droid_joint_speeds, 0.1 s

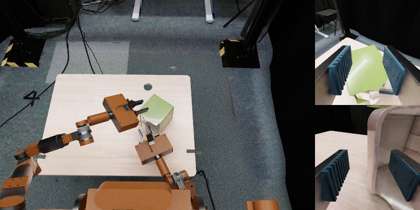R joints 89 -100 -113 -91 -2 14 -8, 448 15 92, 90 41 -17, 41 -91 0, 46. L joints -123 -69 156 -123 -17 52 -26, 496 20 257, 48 -77 -41, -85 -53 0, 37. Camera -37 -47 1274, 47 0 -88, 1 -100 0

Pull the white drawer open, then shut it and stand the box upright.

[0.08, -0.04, 0.01, 0.09, 0.00, 0.00, 0.00, 0.48, 0.00, 0.00, 0.00, 0.00, 0.00, 0.00, 0.00, 0.58]
